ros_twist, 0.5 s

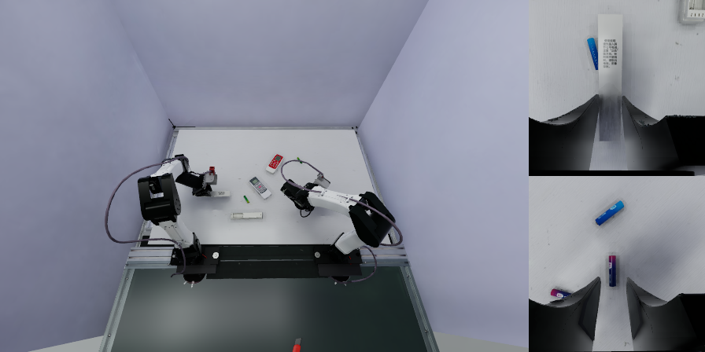R 240 -209 50, 51 -49 -71, -70 -71 -1, 29. L 285 271 58, 2 -68 -73, -100 -3 0, 26. Camera -171 21 957, 52 -1 -85, -1 -100 1

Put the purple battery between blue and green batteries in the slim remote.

right_twist: {linear: {x: 0.004, y: 0.000, z: -0.030}, angular: {x: 0.00, y: 0.00, z: 0.00}}
right_gripper: {position: 0.028}
left_twist: {linear: {x: 0.000, y: 0.000, z: 0.000}, angular: {x: 0.00, y: 0.00, z: 0.00}}
left_gripper: {position: 0.000}
